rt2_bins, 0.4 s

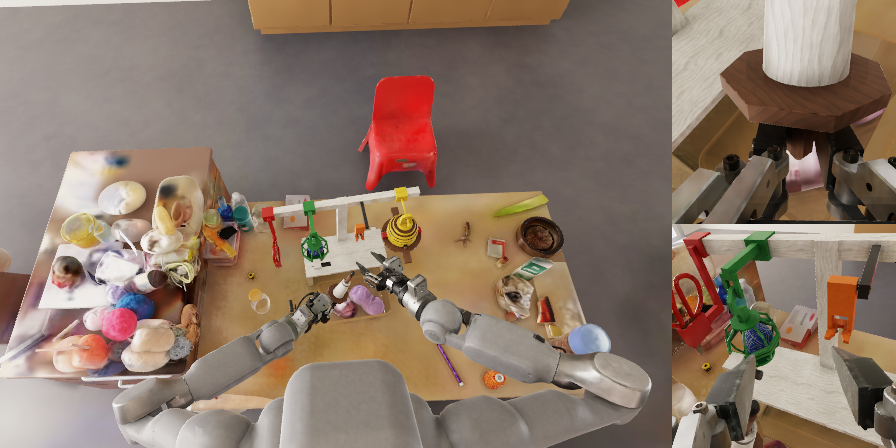R 471 -86 371, 73 53 -42, 57 -82 -6, 54. L 428 1 162, 57 -59 -57, -76 -64 -11, 17. Camera 32 10 1451, 46 -1 -89, -4 -100 -1

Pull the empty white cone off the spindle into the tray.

0 97 143 121 137 139 168 97 92 150 132 144 144 95 255
